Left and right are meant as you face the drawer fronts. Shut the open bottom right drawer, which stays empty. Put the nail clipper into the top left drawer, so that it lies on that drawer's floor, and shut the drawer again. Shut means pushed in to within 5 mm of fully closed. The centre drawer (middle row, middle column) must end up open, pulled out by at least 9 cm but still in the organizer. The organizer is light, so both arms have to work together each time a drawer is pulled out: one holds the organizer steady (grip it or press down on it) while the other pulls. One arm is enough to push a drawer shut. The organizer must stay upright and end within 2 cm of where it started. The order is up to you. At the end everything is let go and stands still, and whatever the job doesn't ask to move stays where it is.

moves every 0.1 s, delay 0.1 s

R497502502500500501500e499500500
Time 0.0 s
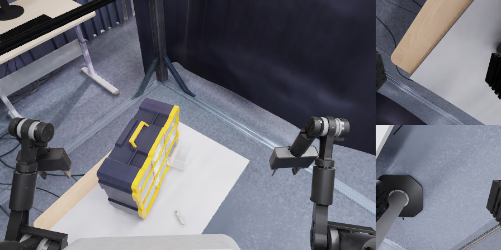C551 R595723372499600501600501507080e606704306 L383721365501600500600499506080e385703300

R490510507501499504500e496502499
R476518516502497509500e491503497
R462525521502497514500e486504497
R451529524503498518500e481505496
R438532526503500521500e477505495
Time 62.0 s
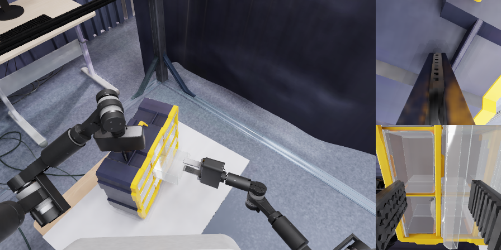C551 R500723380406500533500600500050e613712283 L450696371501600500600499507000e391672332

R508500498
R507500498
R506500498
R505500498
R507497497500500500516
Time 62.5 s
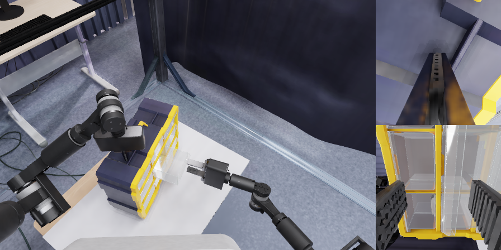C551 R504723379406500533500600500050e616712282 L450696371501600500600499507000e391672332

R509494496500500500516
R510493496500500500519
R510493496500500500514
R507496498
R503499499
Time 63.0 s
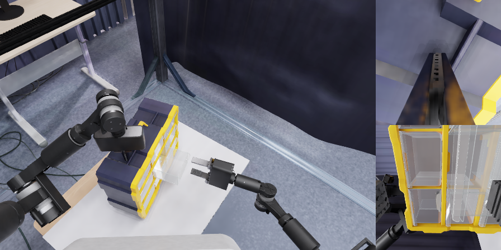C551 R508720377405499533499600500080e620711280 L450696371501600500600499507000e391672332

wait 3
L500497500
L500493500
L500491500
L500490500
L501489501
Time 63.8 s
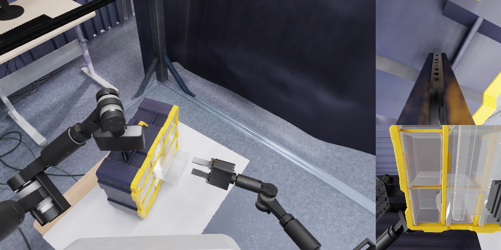C551 R508720377405499533499600500080e621711280 L450694370500600500600500506000e391671333

L501489501
L500490500
L501490500
L501490501500500500527
L500490501500500500527
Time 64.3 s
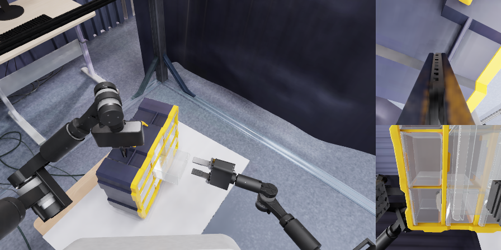C551 R508720377405499533499600500080e621711280 L450689370500600500600500506006e392668334

L500490500500500500540
L501490500500500500526
L501490501500500500538e497489506
L500490501500500500527e495488506
L498493502501500500512
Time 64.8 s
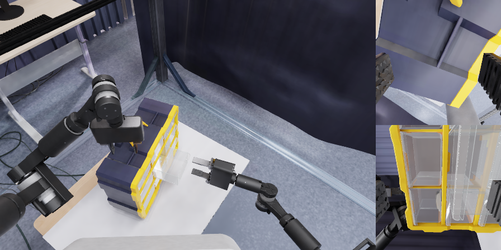C551 R508720377405499533499600500080e621711280 L450683370501600499600499506080e393665336

L500498501
hold
hold
hold
hold
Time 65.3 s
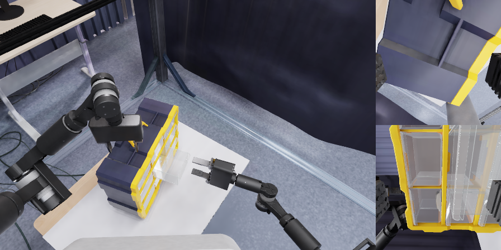C551 R508720377405499533499600500080e621711280 L450683371501600500600499506080e392664337

hold
hold
hold
hold
hold
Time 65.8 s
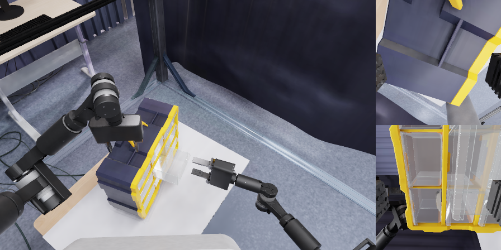C551 R508720377405499533499600500080e621711280 L450683371501600500600499506080e392664337

hold
hold
hold
hold
hold
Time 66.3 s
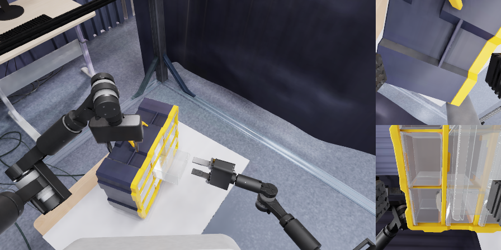C551 R508720377405499533499600500080e621711280 L450683371501600500600499506080e392664337

done
